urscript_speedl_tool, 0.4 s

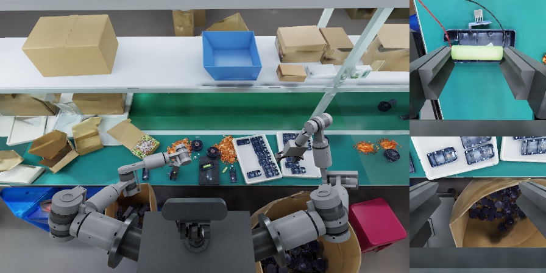R 438 1143 570, -2 100 2, 100 2 -1, 74. L -209 1390 620, -20 98 3, 15 0 99, 49. Camera 1439, -1 84 54, 100 1 0

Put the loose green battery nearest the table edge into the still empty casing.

speedl(in_tool([0.000, 0.000, 0.000, 0.00, 0.00, 0.00]), a=5) # right
rq_move(0) # right
speedl(in_tool([-0.003, 0.003, 0.011, 0.00, 0.00, -0.02]), a=5) # left
rq_move(102) # left
